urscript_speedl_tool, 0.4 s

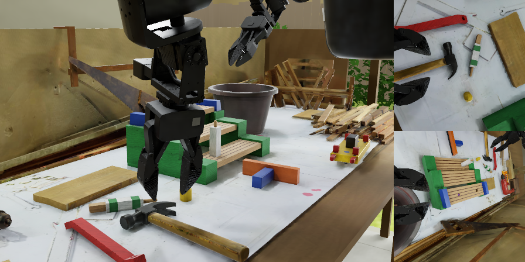R 115 112 1352, -51 75 -43, -65 0 76, 23. L -49 281 712, -10 98 19, 86 -1 50, 50. Camera 351, 0 23 97, 100 0 0

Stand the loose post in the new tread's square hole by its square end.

speedl(in_tool([0.000, 0.000, 0.000, 0.00, 0.00, 0.00]), a=5) # right
rq_move(188) # right
speedl(in_tool([0.048, 0.000, -0.035, -0.11, -0.21, 0.66]), a=5) # left
rq_move(116) # left
